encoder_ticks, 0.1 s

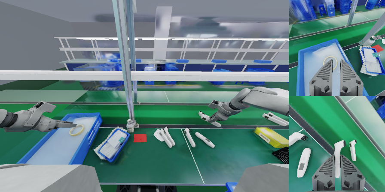R joints -80 -84 3 -104 21 -52 46, 351 -534 104, 36 -5 -93, 66 -69 29, 23. L joints 122 53 -65 -124 -32 64 -53, 233 500 193, 54 -20 -82, -35 -94 -1, 32. Base. Camera -115 26 642, 84 0 -54, 0 -100 0
1141,1088,2077,866,2286,1459,2576,23,3433,2649,1308,643,1688,2774,1447,32,0,0,2048

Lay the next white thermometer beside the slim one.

958,1185,2293,737,2246,1253,2566,16,3433,2649,1308,643,1688,2774,1447,34,0,0,2048
